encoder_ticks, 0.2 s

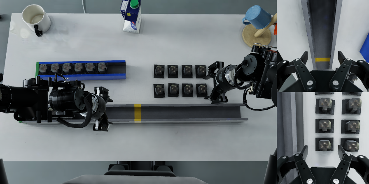R joints 95 -18 -74 68 83 18 -32, 360 -264 54, 0 26 -97, 100 -1 0, 73. L joints -96 19 41 -100 -81 18 7, 274 88 66, 0 -31 -95, 100 -1 0, 78. Camera 149 -1 904, 23 -1 -97, -1 -100 1
3134,1839,1206,2822,2987,2257,1685,73,955,2266,2520,913,1125,2249,2124,78

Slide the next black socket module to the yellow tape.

3213,1833,1201,2933,2985,2230,1720,78,932,2324,2549,884,1159,2231,2150,77
